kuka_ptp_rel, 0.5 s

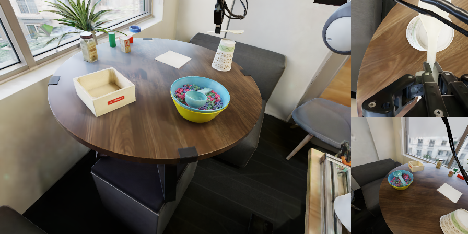R joints -9 46 -27 -43 14 81 -41, 660 -281 144, -14 -4 -99, -22 97 0, 9. Camera 413 519 393, 32 -67 -67, -85 -51 10

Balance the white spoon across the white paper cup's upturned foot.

PTP_REL {A1 2.95, A2 -3.53, A3 -0.62, A4 -9.28, A5 -0.82, A6 5.38, A7 0.05}
GRIP(0.0)
